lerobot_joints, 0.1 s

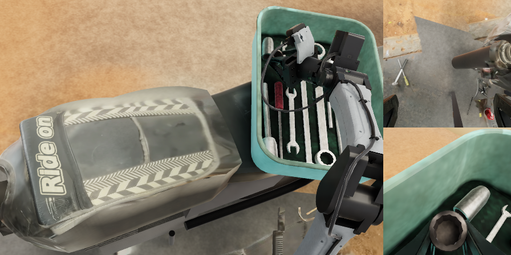R joints -27 119 102 -27 -40 -34, 536 -458 65, 79 32 -53, 41 -91 5, 31. L joints 13 78 98 -83 5 13, 280 358 168, 46 1 -89, -1 -100 -2, 98. Camera 60 -7 752, 42 -24 -88, -26 -96 13
{"right_j1.pos": -27.0, "right_j2.pos": 118.8, "right_j3.pos": 101.9, "right_j4.pos": -26.6, "right_j5.pos": -40.1, "right_j6.pos": -34.4, "right_grip.pos": 32, "left_j1.pos": 12.8, "left_j2.pos": 77.9, "left_j3.pos": 98.2, "left_j4.pos": -83.2, "left_j5.pos": 5.3, "left_j6.pos": 12.6, "left_grip.pos": 100}

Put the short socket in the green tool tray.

{"right_j1.pos": -27.2, "right_j2.pos": 121.7, "right_j3.pos": 99.8, "right_j4.pos": -24.9, "right_j5.pos": -41.0, "right_j6.pos": -34.4, "right_grip.pos": 0, "left_j1.pos": 12.8, "left_j2.pos": 77.9, "left_j3.pos": 98.2, "left_j4.pos": -83.2, "left_j5.pos": 5.3, "left_j6.pos": 12.6, "left_grip.pos": 100}
